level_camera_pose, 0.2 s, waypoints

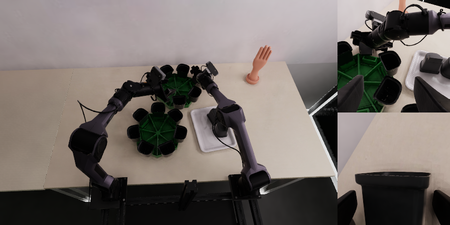R 183 973 816, 2 75 66, 61 51 -61, 89. L -2 747 576, 73 50 48, 53 4 -85, 62. Camera 1010, -1 86 50, 100 1 0
R546743454502575566561551439089 L500687394573550548553504415062

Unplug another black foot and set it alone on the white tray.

R546743454502575566561551440086
